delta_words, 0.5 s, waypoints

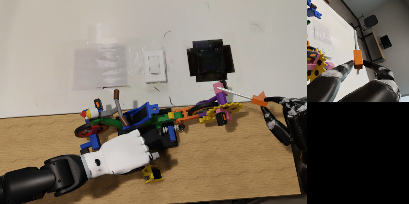R 242 787 295, -76 15 63, 23 -85 47, 13, tips 14 92 167, 13 125 187, 6 91 124, -8 97 116, -31 110 118. L -11 899 185, 45 89 8, 82 -45 37, 30, tips -12 95 163, -12 148 170, -3 110 116, 11 112 111, 35 114 109. Camera 1118, 0 94 35, 100 0 0

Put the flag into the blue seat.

R left 14 up 2 near 5 tipaway 7 ccw 1 tipright 5 close 13t500499500i500500500 L left 4 up 4 near 3 tipnear 7 ccw 2 tipright 6 open 7t500501500i500499500
